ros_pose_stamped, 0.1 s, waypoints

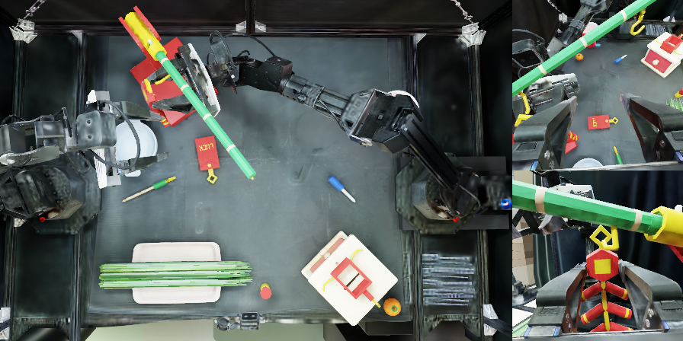R 186 183 283, -35 81 48, 90 43 -5, 38. L 94 155 342, 13 -86 -50, -99 -14 -1, 56. Camera -6 4 1005, 6 -2 -100, 0 -100 2
right_pose: {position: {x: 0.1862, y: 0.1834, z: 0.2828}, orientation: {x: -0.293, y: -0.420, z: -0.448, w: 0.733}}
right_gripper: {position: 0.0384}
left_pose: {position: {x: 0.0943, y: 0.1554, z: 0.3419}, orientation: {x: 0.653, y: -0.568, z: 0.380, w: 0.326}}
left_gripper: {position: 0.0558}

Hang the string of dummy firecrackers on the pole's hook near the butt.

right_pose: {position: {x: 0.1875, y: 0.1820, z: 0.2775}, orientation: {x: -0.298, y: -0.421, z: -0.444, w: 0.732}}
right_gripper: {position: 0.0000}
left_pose: {position: {x: 0.0946, y: 0.1554, z: 0.3419}, orientation: {x: 0.652, y: -0.569, z: 0.381, w: 0.327}}
left_gripper: {position: 0.0563}
